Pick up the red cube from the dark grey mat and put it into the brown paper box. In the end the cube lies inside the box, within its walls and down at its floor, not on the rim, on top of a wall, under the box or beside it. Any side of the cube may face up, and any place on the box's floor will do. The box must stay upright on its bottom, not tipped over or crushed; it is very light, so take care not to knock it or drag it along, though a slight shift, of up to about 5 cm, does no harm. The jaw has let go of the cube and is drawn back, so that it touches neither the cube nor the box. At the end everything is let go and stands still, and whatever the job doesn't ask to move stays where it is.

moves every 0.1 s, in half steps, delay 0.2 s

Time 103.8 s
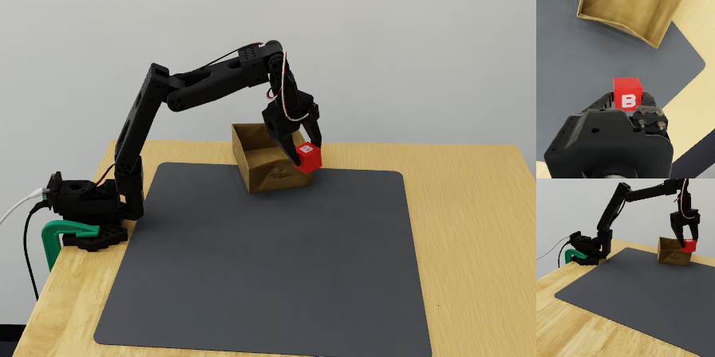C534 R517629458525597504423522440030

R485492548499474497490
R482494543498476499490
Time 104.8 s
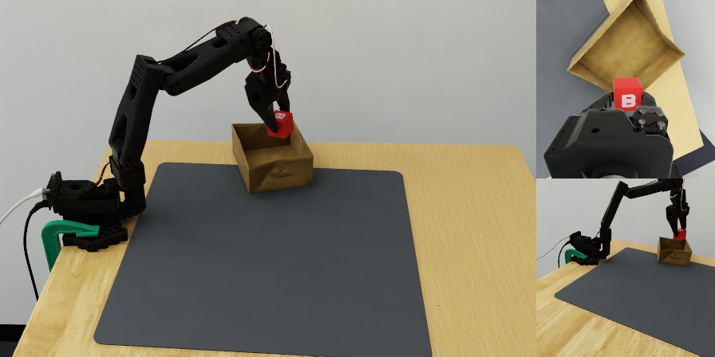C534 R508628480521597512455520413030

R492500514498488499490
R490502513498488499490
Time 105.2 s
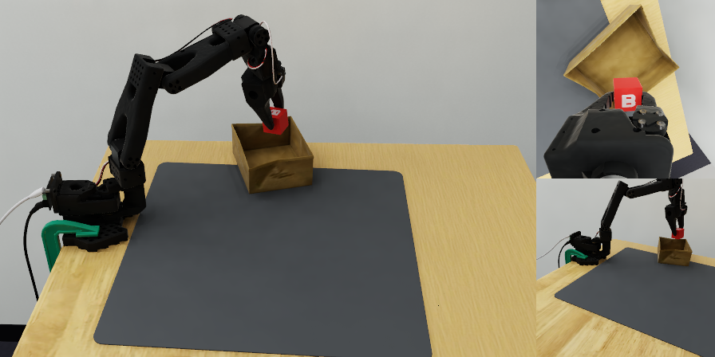C534 R507628483521597512460520410030

R494500508500492500490
R500500500
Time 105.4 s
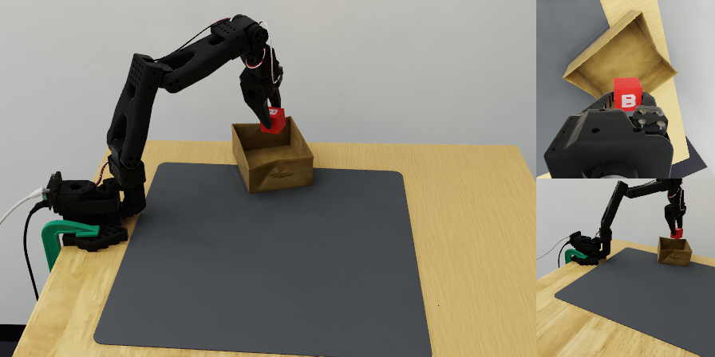C534 R506628484520597513463520409030

R502500496500500500490
hold
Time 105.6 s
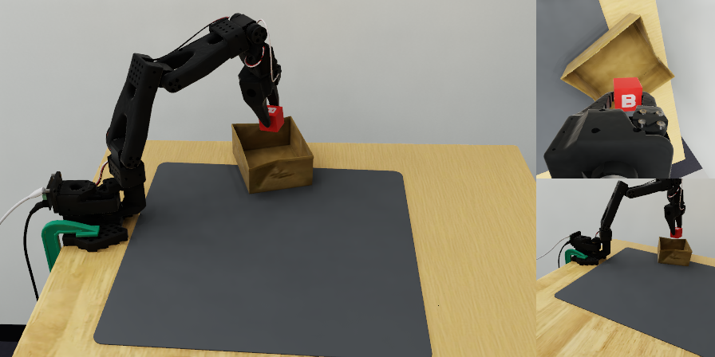C534 R505628484520597513464520409030

hold
hold
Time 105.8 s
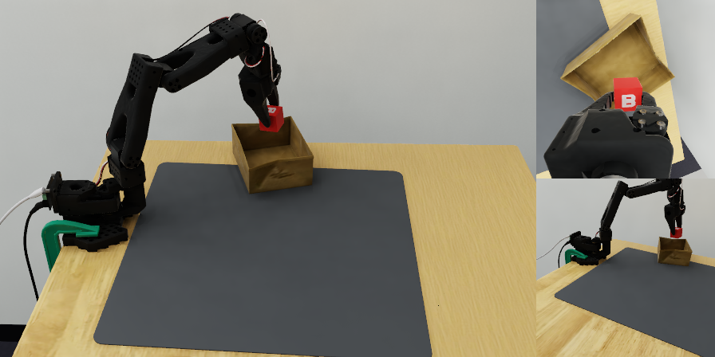C534 R505628484520597513465519409030

hold
R502528501494500510490
R502552501489500517490
R500546500491500516490
R502532501494500508490
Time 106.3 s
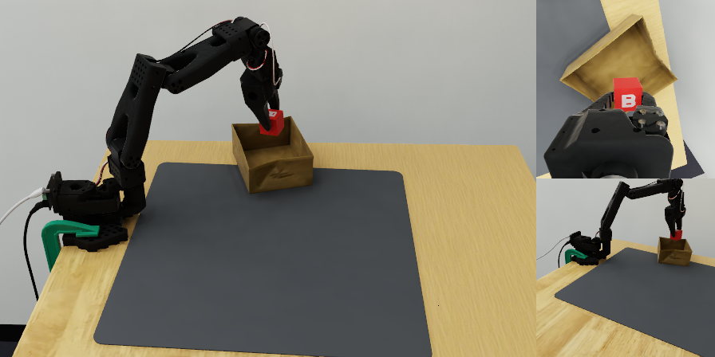C534 R505632484516598510464515408030

R504532502496500505490
R502530501498500506490
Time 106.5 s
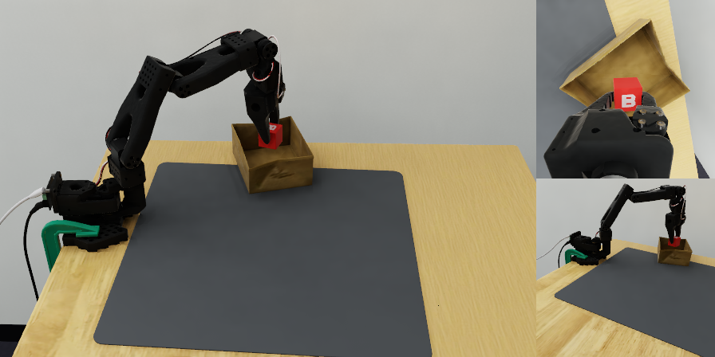C534 R505636484510599506463510408030

R501524503498500504490
R501524503
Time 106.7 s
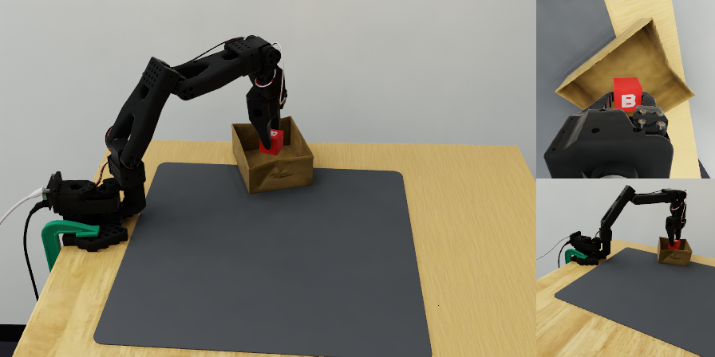C534 R506639484509599506463509407030

R502514501498500504490
R500512500
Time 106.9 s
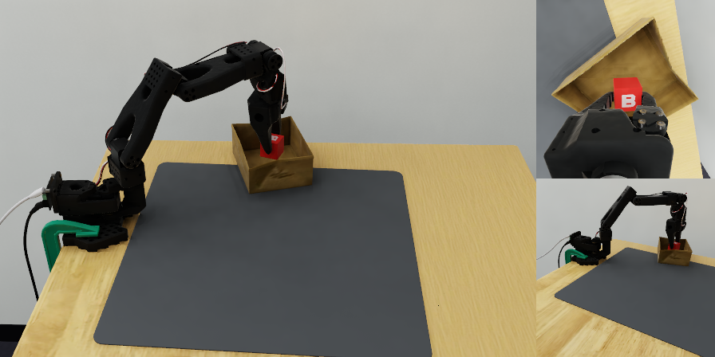C534 R506642484508600505463507407030

R502514501
R500516500
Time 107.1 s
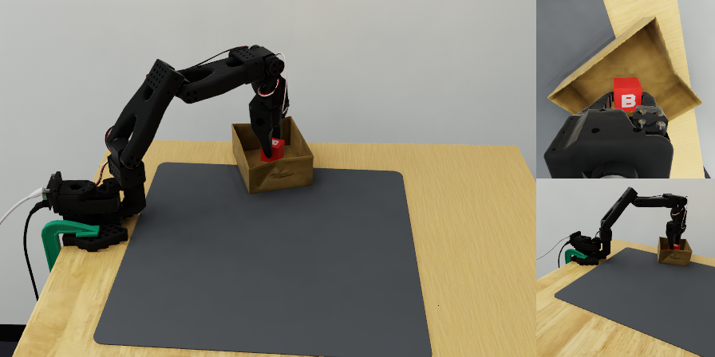C534 R506643485507600504463507407030

R500516500
R500514500
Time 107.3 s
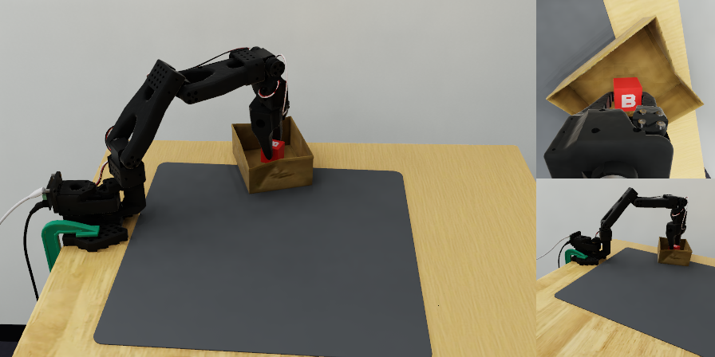C534 R506644485507600504463506407030

R500508500
R500504500
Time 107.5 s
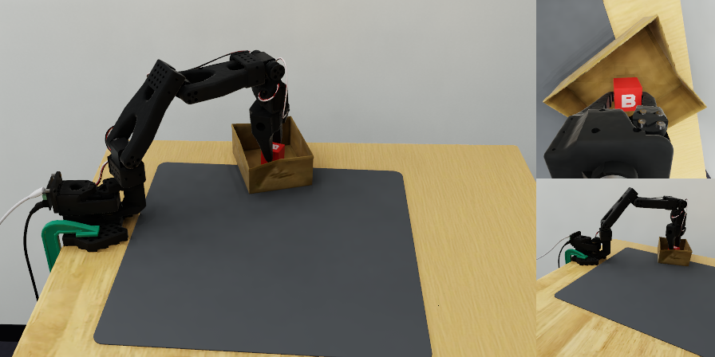C534 R506645485507600504463506407030

hold
hold
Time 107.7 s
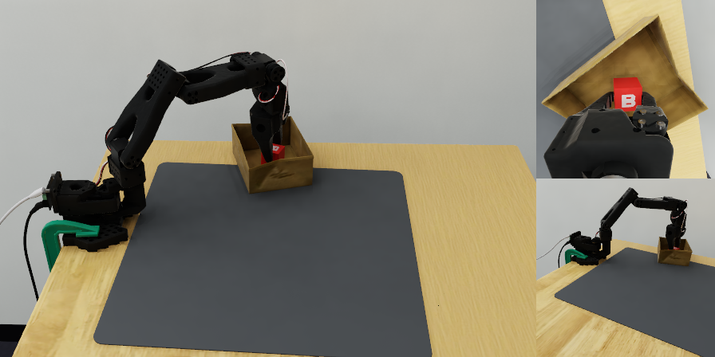C534 R506646485506600504463506407030

hold
R500502500500500500514
R500502500500500500512
R500500500500500500510
